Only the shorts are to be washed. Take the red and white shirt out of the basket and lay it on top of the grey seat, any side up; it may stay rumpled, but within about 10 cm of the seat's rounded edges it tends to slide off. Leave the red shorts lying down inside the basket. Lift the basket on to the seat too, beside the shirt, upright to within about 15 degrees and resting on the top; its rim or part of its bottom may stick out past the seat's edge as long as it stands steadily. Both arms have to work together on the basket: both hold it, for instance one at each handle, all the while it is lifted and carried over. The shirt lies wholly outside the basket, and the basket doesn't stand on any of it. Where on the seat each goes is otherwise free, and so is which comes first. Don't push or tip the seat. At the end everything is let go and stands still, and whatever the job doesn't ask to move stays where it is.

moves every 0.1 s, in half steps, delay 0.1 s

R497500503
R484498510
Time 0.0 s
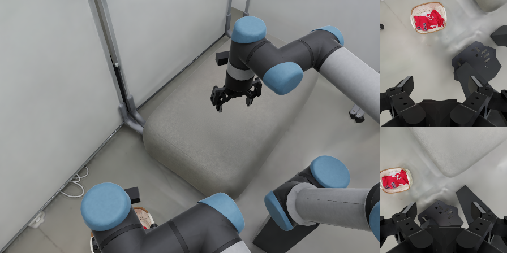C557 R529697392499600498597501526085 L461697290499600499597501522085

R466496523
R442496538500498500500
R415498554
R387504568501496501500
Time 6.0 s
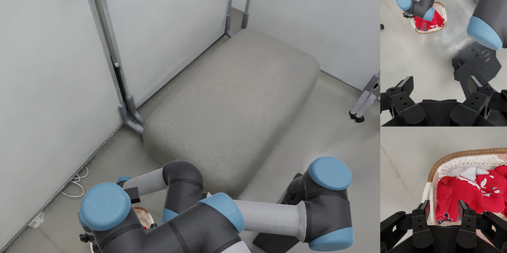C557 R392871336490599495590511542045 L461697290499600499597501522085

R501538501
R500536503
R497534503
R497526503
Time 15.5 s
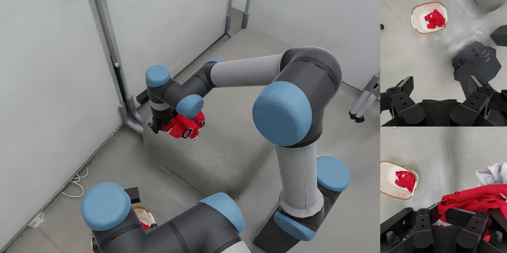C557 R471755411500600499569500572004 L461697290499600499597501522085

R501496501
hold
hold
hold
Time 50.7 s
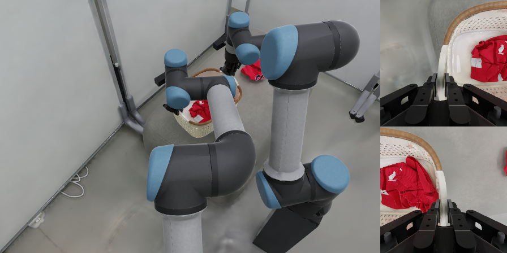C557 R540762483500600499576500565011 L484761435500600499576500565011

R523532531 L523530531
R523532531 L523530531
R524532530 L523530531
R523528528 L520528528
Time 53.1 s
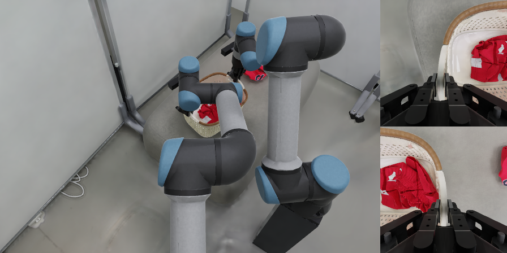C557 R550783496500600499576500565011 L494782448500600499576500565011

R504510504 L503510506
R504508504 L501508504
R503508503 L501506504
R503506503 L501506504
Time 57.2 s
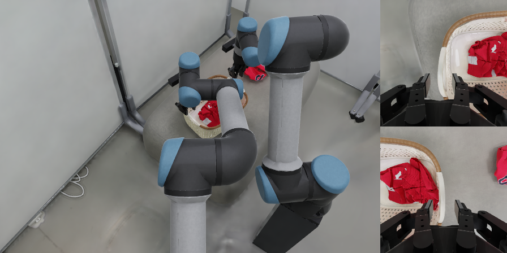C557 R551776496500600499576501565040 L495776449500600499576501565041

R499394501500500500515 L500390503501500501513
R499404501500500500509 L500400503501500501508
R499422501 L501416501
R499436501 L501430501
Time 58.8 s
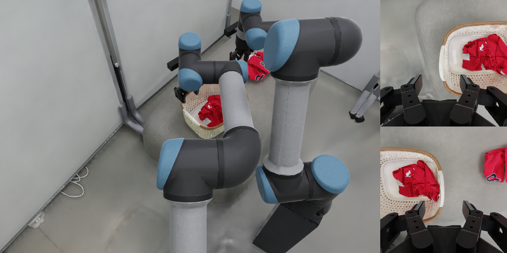C557 R551756497500600499576500565060 L495755449499600500576500565059

L499504499
L499504499
L499504499
L499504499
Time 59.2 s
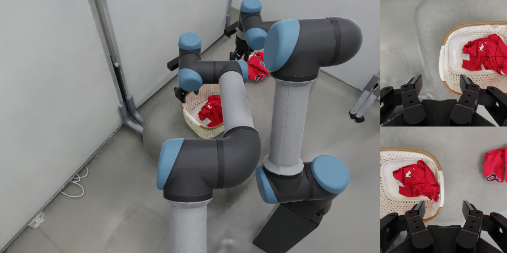C557 R551756497500600500576500565060 L495755449499600500576500565059

L499504499
L499504499
hold
hold
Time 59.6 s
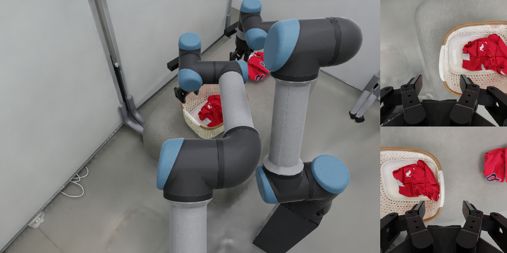C557 R551756497500600500576500565060 L495755449499600500576500565059

hold
hold
hold
hold
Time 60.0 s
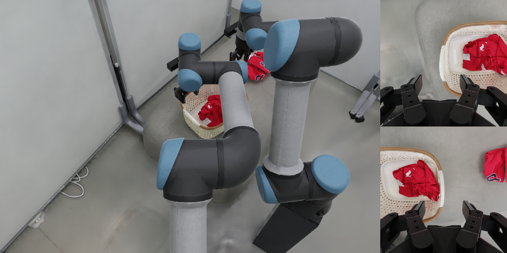C557 R551756497500600500576500565060 L495756449499600500576500565059

done
